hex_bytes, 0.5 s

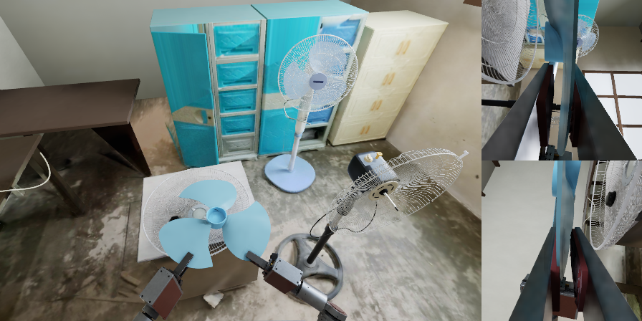R 27 760 319, -86 -15 49, -10 99 13, 6. L -166 723 297, 48 2 88, 0 -100 2, 8. Base. Camera 885, 0 70 71, 100 0 0

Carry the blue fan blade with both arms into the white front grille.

82E8539367A77F7828FFF9447BE83882A80B7B4FFF800800800
